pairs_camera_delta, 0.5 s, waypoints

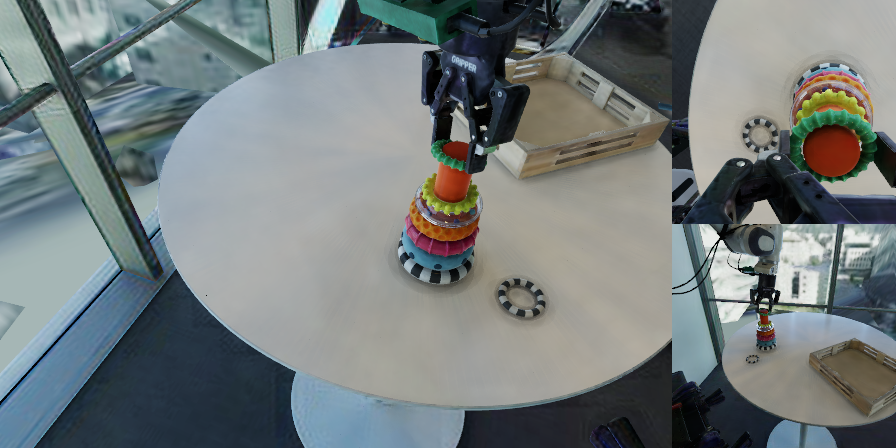R 136 -80 507, 1 80 59, -39 -54 75, 63. Camera 500, 0 -69 -72

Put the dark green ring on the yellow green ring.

position x=+4 y=+9 z=+14 rotation rx=+9.7 ry=+6.9 rz=-5.8 grip=-40
